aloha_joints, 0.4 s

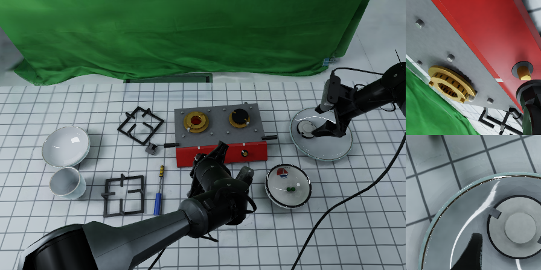R joints -12 132 -108 24 66 -93, 480 -298 65, 13 42 -90, 95 -31 -1, 74. L joints -57 117 -78 55 59 28, 348 28 76, 65 26 -72, -72 51 -46, 9. Camera 89 18 676, 49 1 -87, 1 -100 0
[-0.998, 2.046, -1.367, 0.966, 1.023, 0.484, 0.10, -0.211, 2.302, -1.878, 0.425, 1.144, -1.615, 0.75]

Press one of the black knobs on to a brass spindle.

[-0.964, 2.100, -1.388, 0.990, 0.978, 0.452, 0.00, -0.211, 2.302, -1.878, 0.425, 1.144, -1.615, 0.76]
